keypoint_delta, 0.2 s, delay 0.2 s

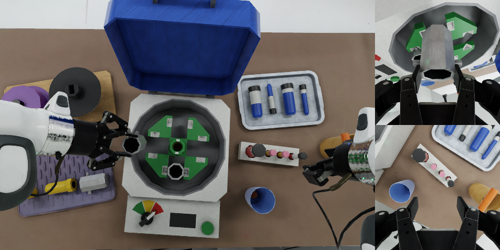R 327 580 3, 0 100 0, 83 0 56, 67. L -135 619 46, 62 78 -5, 31 -19 93, 49. Camera 851, 2 99 16, 100 -2 0

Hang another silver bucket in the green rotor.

R500500500504500502496500497 L535524515481513461515489533
